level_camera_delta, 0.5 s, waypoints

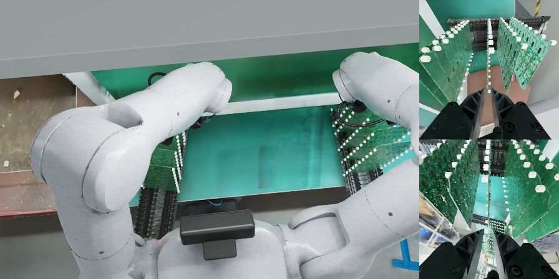R 502 815 260, 70 71 -4, -15 20 97, 11. L -145 811 202, -51 85 -11, -13 -20 -97, 9. Camera 1117, 0 98 21, 100 0 0

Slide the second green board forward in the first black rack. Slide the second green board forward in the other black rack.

R494501554509501501499 L505502571514500500499
